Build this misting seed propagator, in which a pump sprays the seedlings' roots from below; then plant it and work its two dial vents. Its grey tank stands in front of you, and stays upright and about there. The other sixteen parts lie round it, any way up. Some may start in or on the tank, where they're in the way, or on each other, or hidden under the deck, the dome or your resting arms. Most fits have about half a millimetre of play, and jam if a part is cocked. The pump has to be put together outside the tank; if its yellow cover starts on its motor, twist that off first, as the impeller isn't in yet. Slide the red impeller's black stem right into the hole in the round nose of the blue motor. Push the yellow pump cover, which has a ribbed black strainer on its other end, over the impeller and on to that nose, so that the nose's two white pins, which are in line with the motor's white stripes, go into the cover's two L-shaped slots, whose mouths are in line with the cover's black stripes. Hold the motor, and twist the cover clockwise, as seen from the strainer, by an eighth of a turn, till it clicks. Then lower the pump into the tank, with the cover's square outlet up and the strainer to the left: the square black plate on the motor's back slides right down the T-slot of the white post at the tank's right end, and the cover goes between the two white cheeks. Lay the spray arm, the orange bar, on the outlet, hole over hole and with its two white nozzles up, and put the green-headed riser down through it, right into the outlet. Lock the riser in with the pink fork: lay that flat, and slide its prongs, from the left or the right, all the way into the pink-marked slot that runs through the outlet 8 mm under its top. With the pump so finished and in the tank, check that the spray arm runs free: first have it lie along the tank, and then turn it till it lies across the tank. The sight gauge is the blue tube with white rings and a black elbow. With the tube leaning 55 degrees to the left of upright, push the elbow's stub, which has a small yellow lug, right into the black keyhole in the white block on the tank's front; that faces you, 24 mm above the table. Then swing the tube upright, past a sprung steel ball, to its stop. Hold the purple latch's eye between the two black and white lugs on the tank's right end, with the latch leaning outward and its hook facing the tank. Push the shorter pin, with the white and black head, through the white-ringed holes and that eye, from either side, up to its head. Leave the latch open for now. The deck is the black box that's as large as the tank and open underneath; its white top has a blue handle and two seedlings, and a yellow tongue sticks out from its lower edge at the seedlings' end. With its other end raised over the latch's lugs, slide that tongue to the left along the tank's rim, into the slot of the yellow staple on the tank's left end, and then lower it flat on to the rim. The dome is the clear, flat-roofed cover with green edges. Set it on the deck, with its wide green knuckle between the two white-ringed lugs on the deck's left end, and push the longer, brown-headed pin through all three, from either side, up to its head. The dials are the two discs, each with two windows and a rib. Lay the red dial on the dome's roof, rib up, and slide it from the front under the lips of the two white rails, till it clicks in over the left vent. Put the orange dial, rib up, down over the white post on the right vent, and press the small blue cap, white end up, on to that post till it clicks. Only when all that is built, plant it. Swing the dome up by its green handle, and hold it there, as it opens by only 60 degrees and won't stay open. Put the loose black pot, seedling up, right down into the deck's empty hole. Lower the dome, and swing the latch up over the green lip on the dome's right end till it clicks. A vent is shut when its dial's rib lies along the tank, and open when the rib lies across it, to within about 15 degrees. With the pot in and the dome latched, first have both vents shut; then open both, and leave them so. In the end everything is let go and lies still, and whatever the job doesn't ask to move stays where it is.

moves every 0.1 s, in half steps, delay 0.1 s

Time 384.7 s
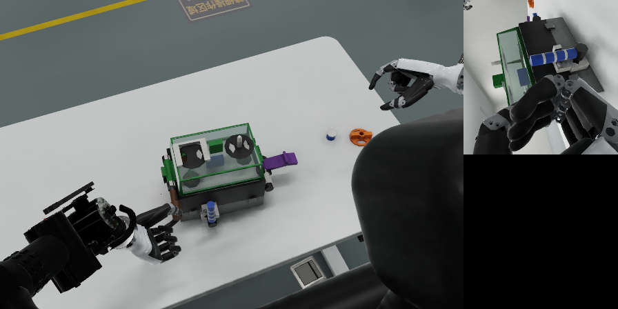C556 R576680409407527477476500597049e642634332 L473712358555524580474596489019e434624288

L498500508e510490514
L500500500
L500500500
hold
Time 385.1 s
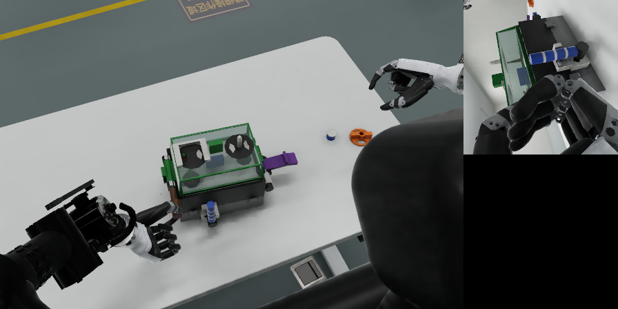C556 R576680409407527477476500597049e642634332 L473712359554524580474596489019e435624290

hold
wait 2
L499500502
L499500504
L498500506
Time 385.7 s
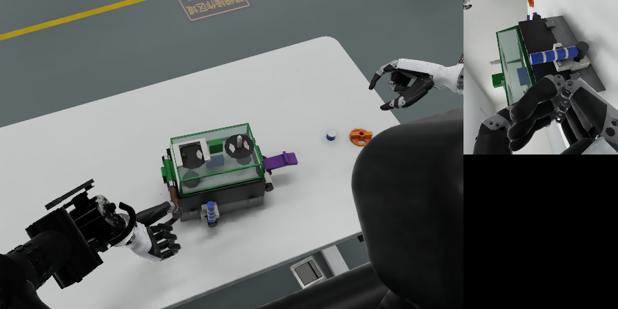C556 R576680409407527477476500597049e642634332 L473712359555524580474596489019e436624290

L498500506
L498500506
L499500504
Le506492508
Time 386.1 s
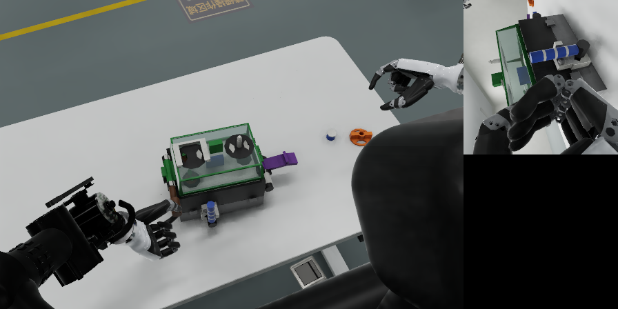C556 R576680409407527477476500597049e642634332 L473712360555524580474596489019e436624291

Le506492508
hold
hold
hold
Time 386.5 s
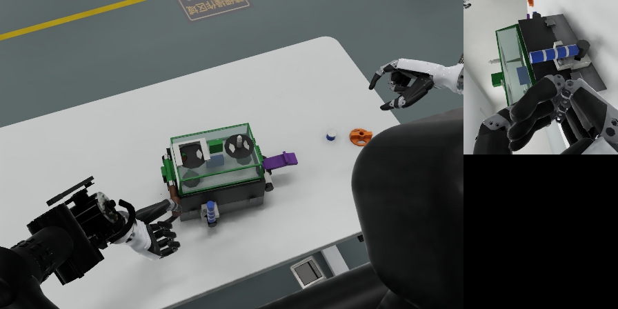C556 R576680409407527477476500597049e642634332 L473712360555524580474596489019e437623291

hold
L498500499500500500529
L499498497500500500529
L499498497500500500520
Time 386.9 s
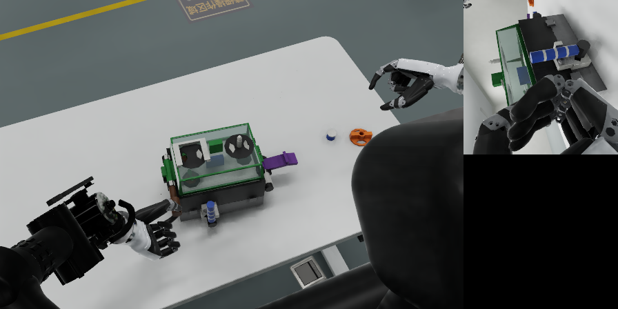C556 R576680409407527477476500597049e642634332 L472712360555524580474596489036e436623291

L501500496498500499505
L491496482
L484494472
L479492474
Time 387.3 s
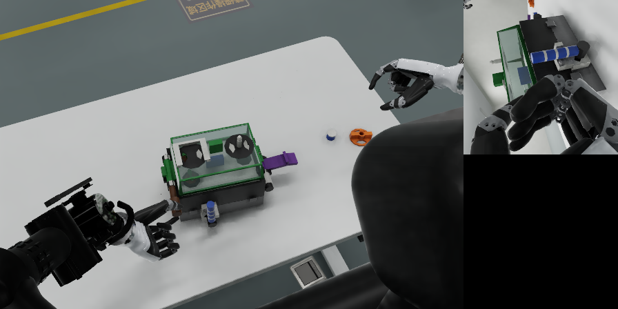C556 R576680409407527477476500597049e642634332 L471712358555524580474596488038e436622290

L483492480
L488494484
L490496486e499484496
L492496487e501484498
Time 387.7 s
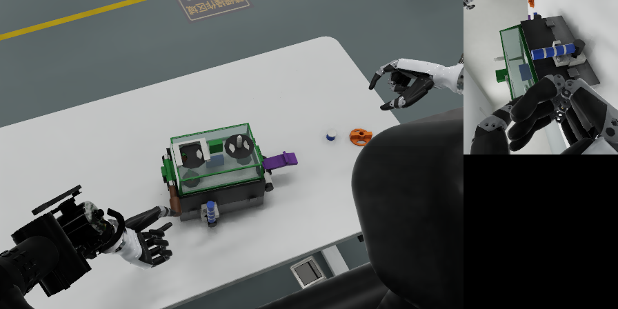C556 R576680409407527477476500597049e642634332 L468711354554525580474596488038e434620287

L496492492
L495494490
L493498489
L494498492
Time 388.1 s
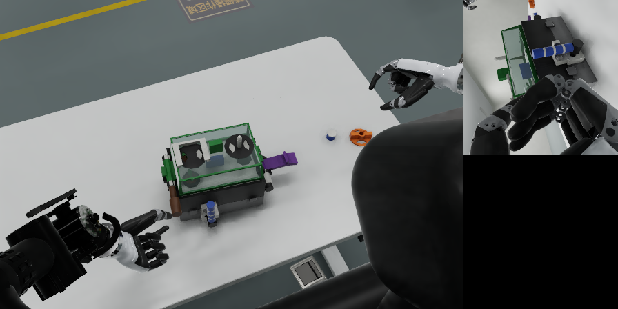C556 R576680409407527477476500597049e642634332 L468710353555524580474596488038e433618286

L497498495
L499500496
hold
hold
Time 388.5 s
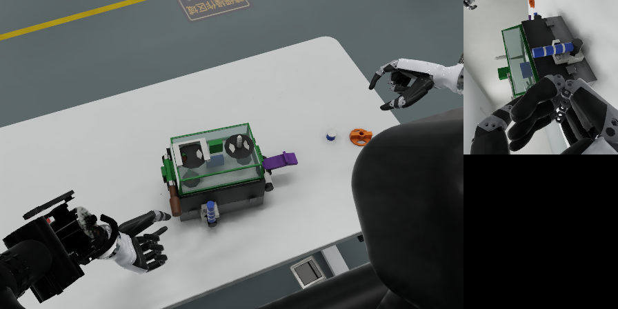C556 R576680409407527477476500597049e642634332 L467710352555524580474596488038e433618285

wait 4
R476516488500504506500 L475502494509506505500
R454532479500510513500 L447506489516510509500
R443546467497510516500 L431508486517510512500
R443546467495510515460 L436508490519510512460
R443546467495510515460 L442508492520510511460
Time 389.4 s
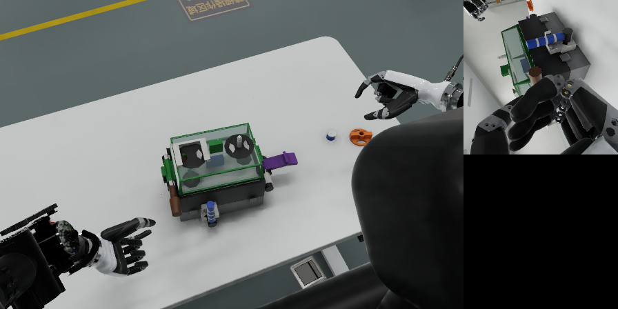C556 R568685406403519484483498599040e643637331 L458710350560519578467594502027e431618282

R441544468496510518472 L444508490518510510486
R441546468496512518493 L461510498517510512500
R441546468496512518500 L477510505519510512500
R441544468496512518500 L489508509518512510500
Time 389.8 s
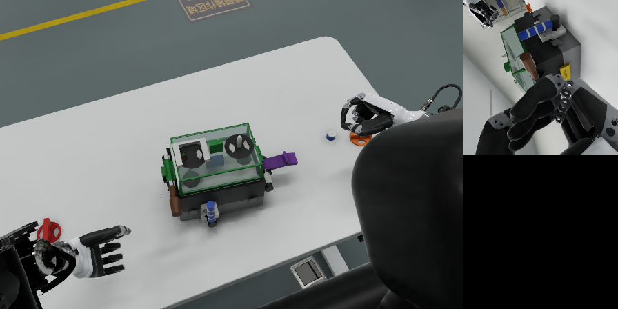C556 R555694400400505494493497600000e641646330 L448712350566513574459589520000e429621279

R441544468496510518500 L493510508518512510500
R439544468496510518500 L496510511520512511500
R441544468496512518500 L501512511518512510500
R441544468496512518500 L501512511518512510500
